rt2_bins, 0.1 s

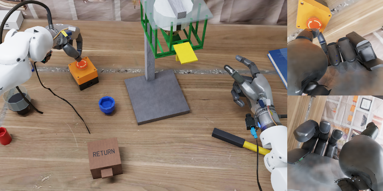R 659 -193 162, 51 85 12, -78 40 48, 96, tips -66 -105 238, -68 -224 234, -11 -127 172, 11 -127 167, 23 -134 139. L 732 262 110, 0 0 -100, 97 23 0, 0, tips -61 160 214, -64 166 216, -32 148 128, -13 150 125, 2 166 111. Camera -5 -6 892, 60 6 -80, 7 -100 -2

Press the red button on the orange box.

0 128 128 128 128 128 128 0 128 128 128 128 128 128 128 128 128 128 128 128 128 128 128 128 128 128 128 128 128 255 128 128 128 128 128 128 128 128 128 128 128 128 128 128 128
